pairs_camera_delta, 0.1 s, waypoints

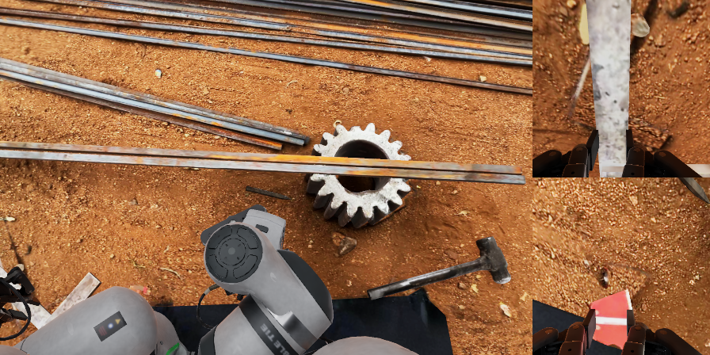R -8 199 758, 9 32 94, 90 -44 6, 35. L -487 266 758, 23 48 85, 60 -75 26, 32. Camera 860, 0 -33 -94

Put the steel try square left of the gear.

R: position x=+2 y=-26 z=-53 rotation rx=-0.2 ry=-0.1 rz=+0.0 grip=-35 | L: position x=+9 y=-35 z=+6 rotation rx=+0.5 ry=-0.9 rz=-0.5 grip=-32
